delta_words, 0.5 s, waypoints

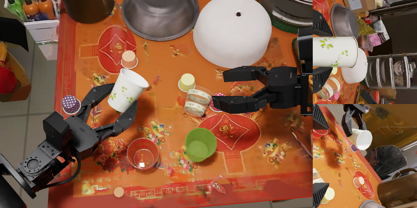R 132 616 315, -88 43 19, 38 43 82, 100. L -77 639 306, 59 22 78, 78 10 -62, 62. Camera 782, 0 91 41, 100 0 0

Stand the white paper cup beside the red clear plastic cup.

R left 104 up 17 near 25 tipnear 8 ccw 20 tipleft 10 close 2 L right 26 down 4 near 44 tipaway 3 cw 6 tipright 2 close 11
